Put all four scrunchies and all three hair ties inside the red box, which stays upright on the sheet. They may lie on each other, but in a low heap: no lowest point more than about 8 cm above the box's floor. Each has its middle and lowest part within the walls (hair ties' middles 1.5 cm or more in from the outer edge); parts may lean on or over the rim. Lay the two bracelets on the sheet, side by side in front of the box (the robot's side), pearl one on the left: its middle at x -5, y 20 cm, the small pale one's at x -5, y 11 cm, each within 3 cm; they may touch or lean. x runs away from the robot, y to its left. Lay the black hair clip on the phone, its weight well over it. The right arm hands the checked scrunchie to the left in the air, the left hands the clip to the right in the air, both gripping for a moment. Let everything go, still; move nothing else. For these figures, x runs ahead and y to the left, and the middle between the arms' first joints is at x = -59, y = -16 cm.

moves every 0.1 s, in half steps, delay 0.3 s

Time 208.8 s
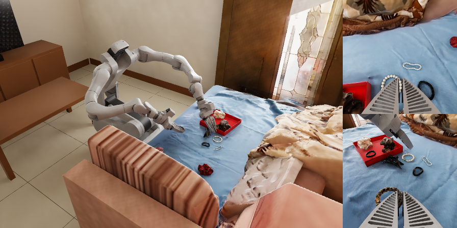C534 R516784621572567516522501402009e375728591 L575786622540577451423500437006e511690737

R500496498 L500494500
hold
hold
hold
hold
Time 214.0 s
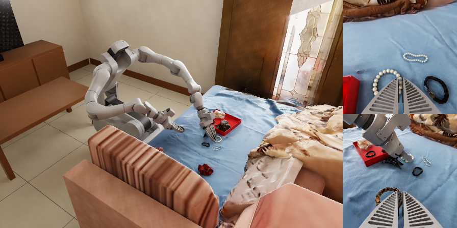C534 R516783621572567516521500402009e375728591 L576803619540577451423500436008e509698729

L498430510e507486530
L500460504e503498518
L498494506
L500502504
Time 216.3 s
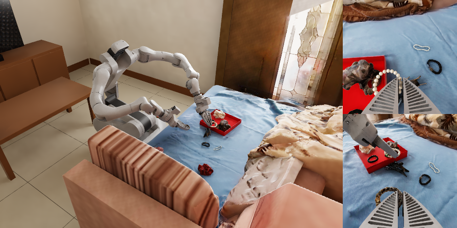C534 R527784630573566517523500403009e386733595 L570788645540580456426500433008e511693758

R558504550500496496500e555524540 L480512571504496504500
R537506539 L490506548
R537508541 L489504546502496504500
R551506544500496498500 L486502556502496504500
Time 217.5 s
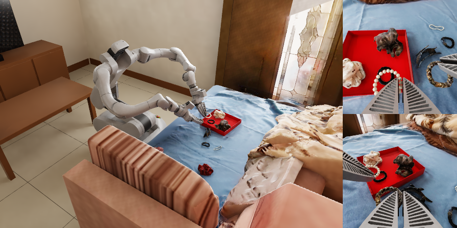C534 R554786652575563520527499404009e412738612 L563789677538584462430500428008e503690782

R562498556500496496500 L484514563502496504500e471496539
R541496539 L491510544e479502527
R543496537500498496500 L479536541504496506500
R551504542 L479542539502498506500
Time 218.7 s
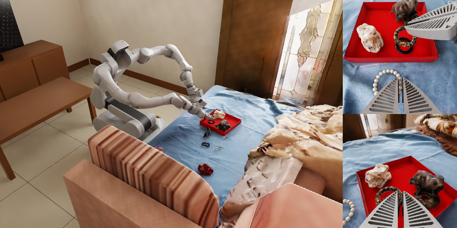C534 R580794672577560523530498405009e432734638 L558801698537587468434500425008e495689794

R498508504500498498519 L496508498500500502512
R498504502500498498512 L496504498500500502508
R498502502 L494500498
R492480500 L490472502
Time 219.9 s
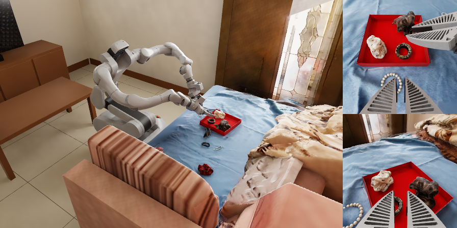C534 R576782672578558524531498405027e430734632 L557787700537587468434500425018e492685797

R498488502 L496502498
R498488500
R498486498
R500492498 Le496510504
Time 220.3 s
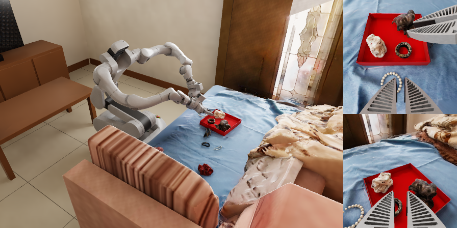C534 R576780672577559524531498405027e430733633 L557787700537587468434500425018e492685797

R500496498 Le496510504
L488522508
hold
L508490496
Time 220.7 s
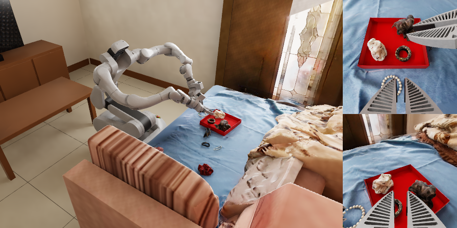C534 R576778672577559524531498405027e430733632 L558786699537587467434500425018e491685797

L504492498
hold
hold
hold
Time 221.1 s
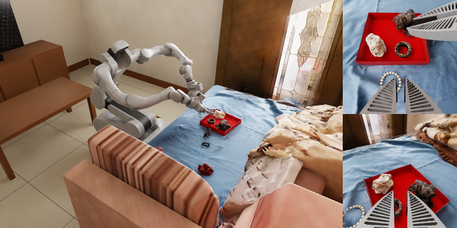C534 R576778672577559524531498405027e430733632 L557788700536588468434500425018e492686797

R479502483494496504509 L503500482498500498508
R459502465490492508509 L509500464496500496508
R448504452488490510512 L512498450494500494509
R444508448486490510508 L512498448494500494506
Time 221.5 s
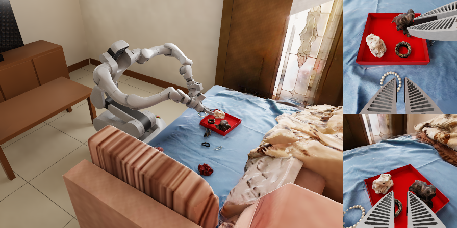C534 R575778672577559524532497405029e430733631 L557788699536587468434500425019e492686797

R444508448486490510500 L512500448496500494500
R444506450488490510507 L514498446496500494506e517544475
R444504448488490510507 L512498442494500494506e517546473
R444506446486490508500 L504510446496500496500
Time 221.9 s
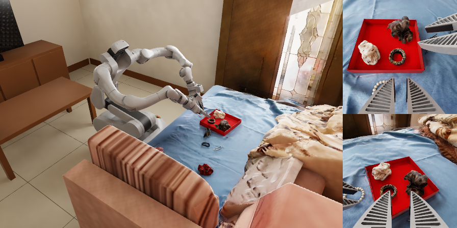C534 R565778663571566524538492408042e427730622 L558788691539585465434500425027e495691793

R444506446486488508508 L506506444496500496506
R444506444488488510507 L512498440494500494506
R448502440486490510500 L514496440494500494500
R448502440486490508507 L512498442494500494506
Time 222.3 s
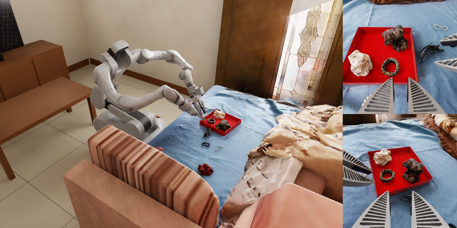C534 R554779654565573524546488412050e423726612 L561788680542583463434500425032e498699788

R446502444488488508507 L514496442494500494505
R446502442488488508500 L512496442494500494500
R450498442488488508508 L514496442494500494506
R450496444488488508507 L512496440494500494506
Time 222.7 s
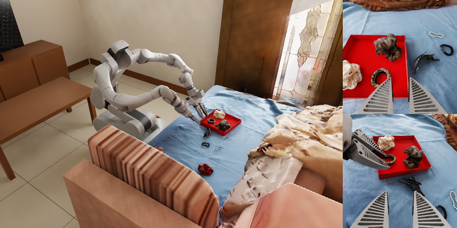C534 R542781644557579523554485417058e418720603 L563788669545580460434500425038e501704782

R452494446488488508500 L512496440494500494500
R452496446490488508507 L512496440494500494506
R452496446490486506507 L514496442494500494506
R450496446490486506505 L512496442494500494500
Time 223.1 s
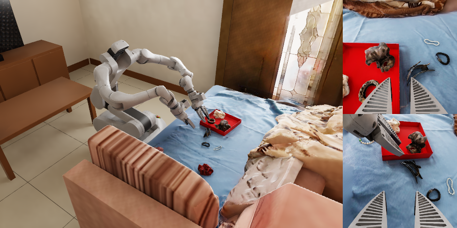C534 R530782634548585522562484424066e413713596 L566788658548576457434500425043e504709774

R450496448490486508508 L510496440494500494506
R450498448490486508507 L510496438494500494505
R452496448492486508500 L510496440494500494500
R450498448492486508508 L510496440494500494506
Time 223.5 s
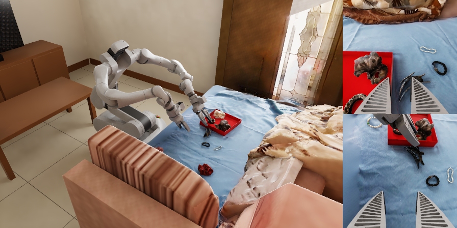C534 R519783624540589520570484431074e406707590 L568788648552573455434500425048e505713767

R450498446492486508507e470488487 L510498440494500494506
R448498450492486508500e470492489 L510500440494502496500
R446502452492486510507 L510502440494502496506
R444504450492484510507 L514502440494500494506
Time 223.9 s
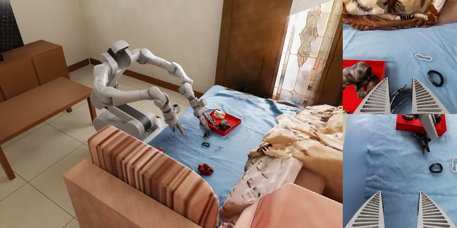C534 R508783614532593519578486439083e401701587 L571788637555569453435501424053e506716758

R448500448494484508500 L510504440494500494500
R448500448494486508508 L510506442494500494506
R446502446494486510507 L510508442494500494505
R444502448494484510500 L510508442494500494500
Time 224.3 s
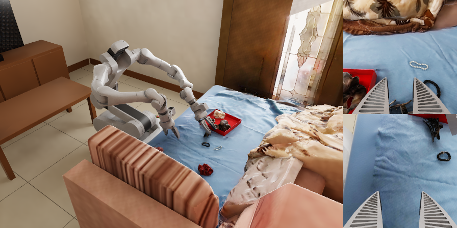C534 R497783604523596517585489448091e395699584 L573790626557566451434500425058e506717749

R446502448494484510506 L508506444494500494500
R452504452494486510506 L508504450494500494500
R461504459496488508500e488474496 L507502458496502496500
R467502469496490506500e488470496 L505502466496502496500
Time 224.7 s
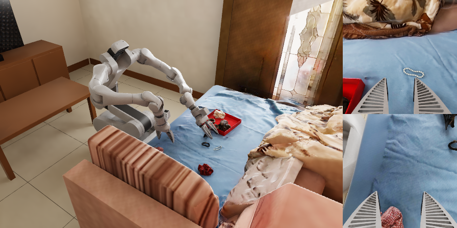C534 R486784595515598516590494457098e390697583 L575792616559562449435500424061e505719740

R487488476496494500500 L505498478e491510482
R489494482498496502500 L503500482
R479504485498494504500 L499506484
R481504483498494504500e498478498 L499504484
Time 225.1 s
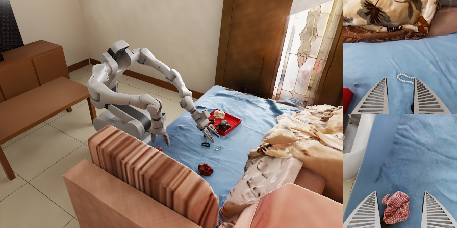C534 R478785587508599514593497464102e387693582 L577793609561559447434500425061e503720734

R484502487e498472498 L501498484498500498500
R498490486498496500500 L502498486
R498494490 L502500488
R490502492498496502500 L502500490
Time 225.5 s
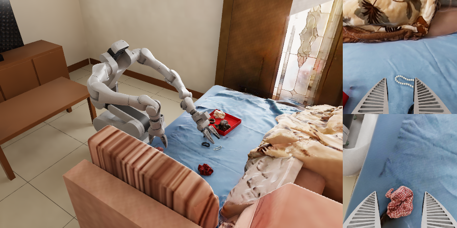C534 R474786585505599514594500466102e386691582 L577794606561559447434500424061e502721731

R486502490e500478500 L504496488498500496500
R488502490498496502500e502474500 L504496490
R504490494 L500498492
R504494498
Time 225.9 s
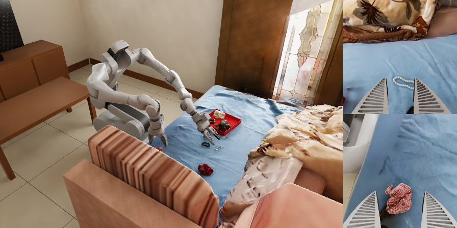C534 R473785583505599514594500467102e386689582 L577795604562558447435500424061e502721729

hold
R498504500
R498504500
hold
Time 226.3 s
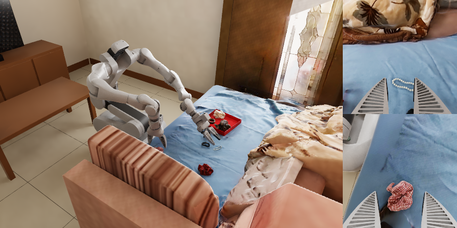C534 R473784582504599513595500468102e386686582 L577795603562557446435500424061e501721728

hold
L512506490
L523514479
L527518473
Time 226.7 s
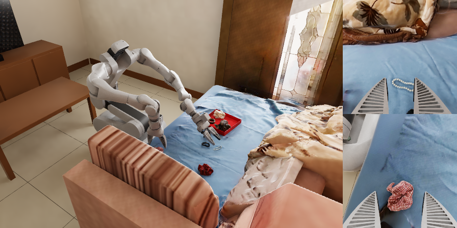C534 R473784582504599513595500469102e386686582 L578794603562557446435500424061e501721727

L525520471
L517516481
L508512488
L504512494
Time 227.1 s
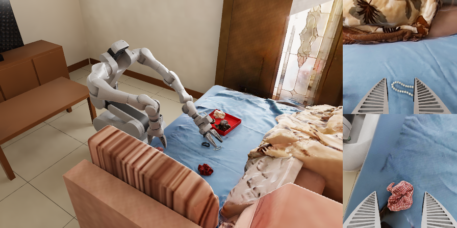C534 R473784582504599513595500469102e386686582 L582799600562557446435500424061e500719721

L500514498
L486510514
L473506531
L477510547
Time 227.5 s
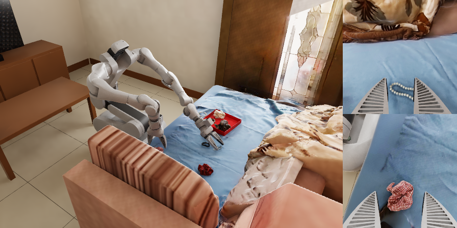C534 R473785582504599513595500469102e386686582 L583802598562557446435500424061e498718717

L488510550
L500508550
L505506544
L507506532
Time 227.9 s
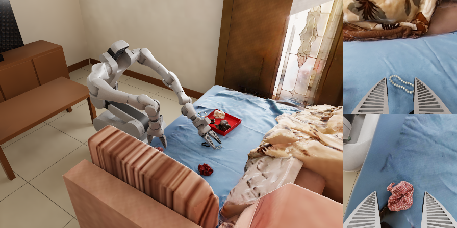C534 R473785582504599513595500469102e386686582 L579802603562556445434500425061e499722724

L505504518e499510516
L502502508
L498502494
L495496482
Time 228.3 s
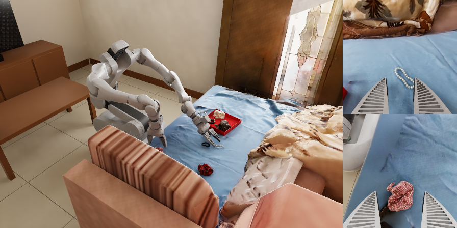C534 R473785582504599513595500469102e386686582 L580803609562556446434500425061e501724732

L499492482
L499492484500502500495
L500494488500502500495
L502494490500500500494
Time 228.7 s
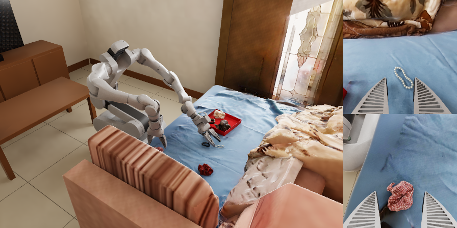C534 R473785582504599513595500469102e386686582 L580803608562557446435500424061e500725731

L500494488500500500494
L500492488500500500495
L500494492502500500494
L500498496502500500494
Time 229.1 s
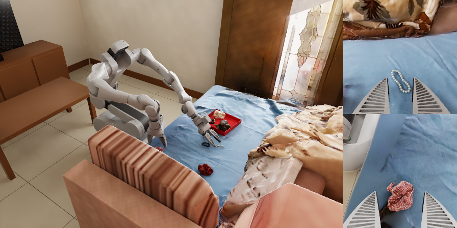C534 R473785582504599513595500469102e386686582 L580802606562557446434499425054e500724729

L500500500500500500494
hold
hold
hold
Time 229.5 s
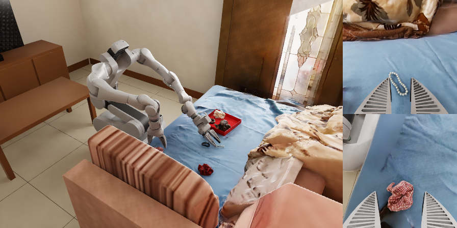C534 R473785582504599513595500469102e386686582 L580801604562557446434500425045e500723727

hold
L504502504
L506504506
L506510504
L504516504
L501514516
L497508530
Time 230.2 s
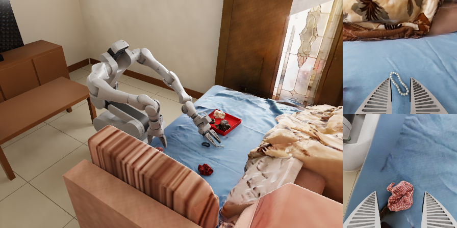C534 R473785582504599513595500469102e386686582 L580801605562557446434500425044e500723728

L501506526
L505506524
L507502524
L505502520
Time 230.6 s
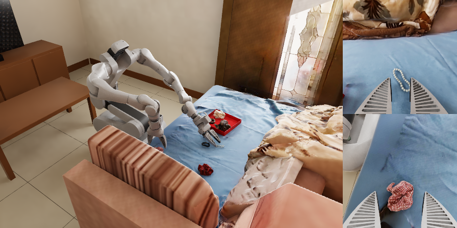C534 R473785582504599513595500469102e386686582 L580803608562556445434500425044e500724730

L502502510
hold
L502498494
L504494488
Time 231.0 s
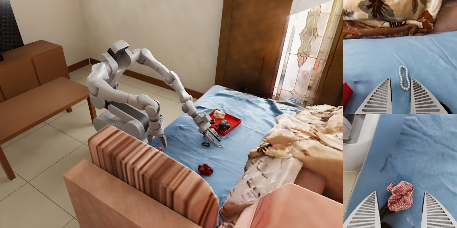C534 R473785582504599513595500469102e386686582 L581803611562556446434500425044e501725734

L504492486
L503488480
L503486478
L499488482
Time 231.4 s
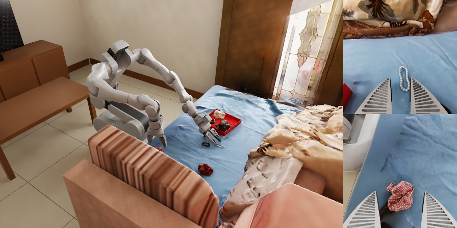C534 R473785582504599513595500469102e386686582 L582803610562557446434500424044e501724732

L498496492
hold
hold
hold
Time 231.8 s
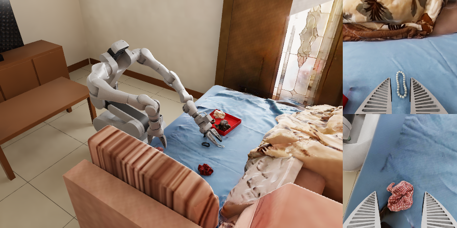C534 R473785582504599513595500469102e386686582 L583801608562556446435500424044e501723729

R500518504
R500538506
R498554508
R500558508
R498548504e514506502 L500504498
R498536502e514498502 L498510496
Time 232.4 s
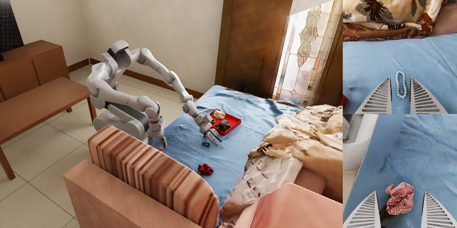C534 R473789583505599513595500469102e387687582 L583801607562557446434500425044e501723729

R506514502 L500512498
R508506502 L502508498
R502506502500500500495 L502508500500500500489
R500506502502500502495 L500506500500500500489
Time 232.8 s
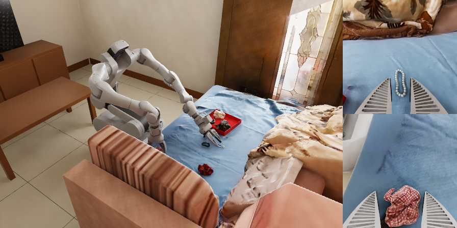C534 R472798584504599513595500469102e388689582 L582802607562557446434500425044e501723729

R500502502502500500460 L500502500500500500477
R500500502500500500460e502492500 L502500500500500498483
R500498502500500500460e502490500 L502500500500500498492
R502496500500500500460
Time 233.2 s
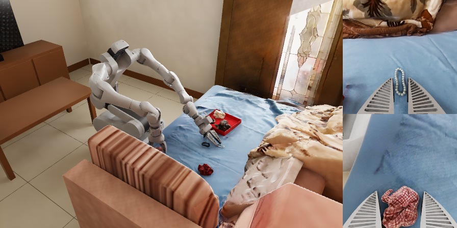C534 R473799584504599513595500469088e389689582 L582804607561557446434499425027e500723728

R502498500500500500460
R500498500500500500460
R500478500 L498478502500500500506
R500458500 L494456506
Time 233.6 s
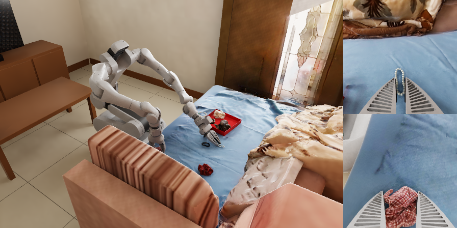C534 R473800584504599513595501469073e390689582 L582804607562557446434500425019e500723728

R500440496 L492432510
R500428494 L492418514
R504432494 L494424512
R504442496 L496436510
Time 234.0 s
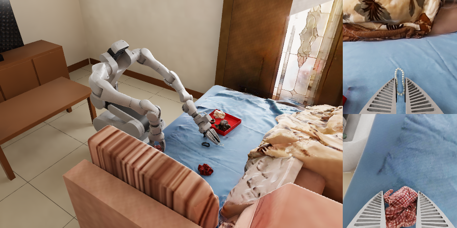C534 R473794584503599514595501470073e389686582 L581798607561557446434500425019e501722731

R502468496 L500464508e500502512
R502486496e500480502 L504484504e498508504
Re502486502 L496506502
R506496496 L496502498
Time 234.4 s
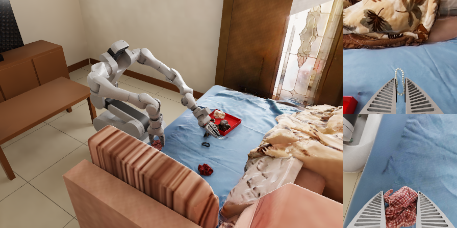C534 R473783584503599513595501470073e387682582 L580785609562557446434500425019e504720736

R504498500
hold
hold
hold
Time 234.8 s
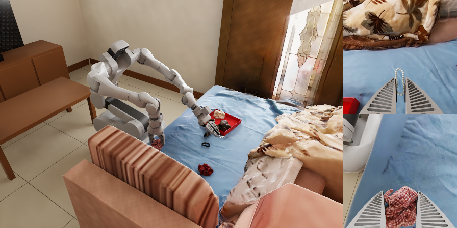C534 R473782584503599513595501469073e387680582 L579785609562557446434500425019e504721736

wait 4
R512498510500492492507 L495502516500504500500
R525496519502484486500 L489504530500508500500
R537494527503476478500 L484512549502512502500
R545494535503472474500 L480516559502516504500
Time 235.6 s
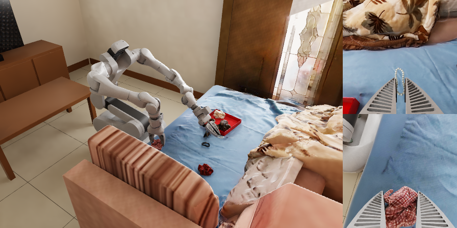C534 R473782584505599513595500470073e387680582 L579784609561557445434500425019e504721738

R545494541503470472500 L480516569502518502500
R545494541501468472500 L480516575502518502500
R543496541499470472500 L476516577502520502500
R543496541499470470500 L477516579502520502500
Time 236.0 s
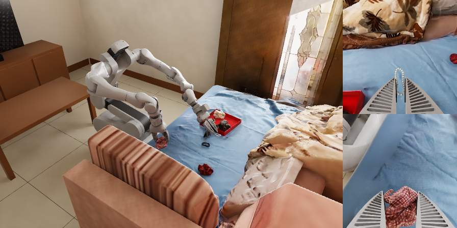C534 R481781590518597517598485485073e383681582 L575785617555557440427499432019e505721750

R543494541499470470500 L481512579502518502500
R543496541497472470500 L483508579502518502500
R543496543495472470500 L480506577502520502500e480476573
R541496543495472470500 L480506577502520500500e478474567
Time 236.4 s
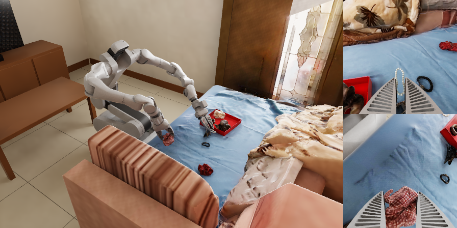C534 R491779597534592521593464506073e380684581 L570787631545559432417498444019e504717766

R543496543493474470500 L473518579504520502500
R541498543491474470500 L477510579504518502500
R541496545491474470500 L480504577502518502500
R541498543491476470500e498534502 L478502575502520502500
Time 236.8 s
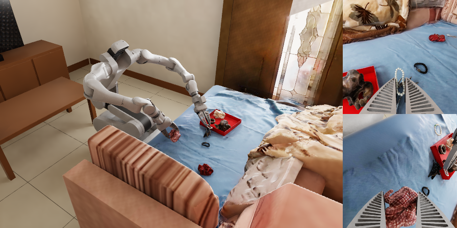C534 R501778605549583526580445525073e378687581 L565787644534559427410498457019e500711780

R541498543489478468500e498536502 L480504575502520500500
R535508543489480470500 L482504577502518500500e475476537
R539504541487482470500 L480508577502518502500e475480533
R545498539485482468500 L471522579504518504500
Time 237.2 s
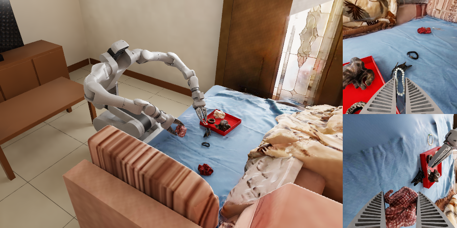C534 R512775613562572530559431542073e378691581 L559788658521561423404497471019e496704789

R547496540485482466500 L474520575502518502500
R547496540485482466500 L480516571502520502500
R545498541483486467500 L482530565502518502500
R545498539481488467500e514546508 L486532556502516502500e492520504
